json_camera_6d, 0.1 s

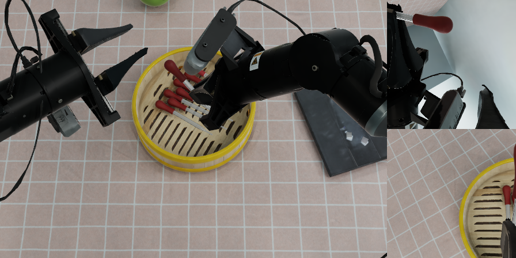R 9 -51 711, -61 12 78, 47 -74 48, 5. L -81 -105 620, 74 -50 45, -50 -86 -14, 28. Camera 865, -2 -35 -94
{"right": {"position": [0.009, -0.051, 0.711], "rotation": [-0.638, -0.661, -0.394, 0.469, -0.740, 0.483], "gripper": 0.005}, "left": {"position": [-0.081, -0.105, 0.620], "rotation": [-0.455, 0.121, 0.882, -0.498, -0.856, -0.139], "gripper": 0.028}}

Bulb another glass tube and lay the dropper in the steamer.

{"right": {"position": [-0.005, -0.040, 0.777], "rotation": [-0.812, -0.578, -0.074, 0.535, -0.790, 0.301], "gripper": 0.000}, "left": {"position": [-0.104, -0.102, 0.658], "rotation": [-0.713, -0.309, 0.629, -0.096, -0.846, -0.524], "gripper": 0.029}}
